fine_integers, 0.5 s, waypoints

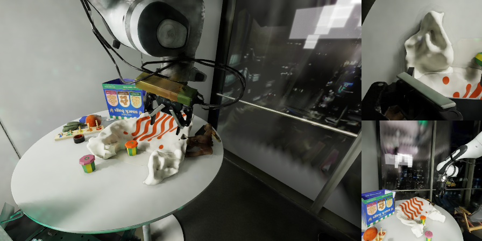R 413 -109 185, 0 20 -98, -9 98 20, 88. Camera 35 -318 426, 83 34 -44, 39 -92 3
41262,-10868,18466,-1367,31170,3084,8760

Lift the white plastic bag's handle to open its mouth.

35695,-9485,9849,-671,31372,-29,8760
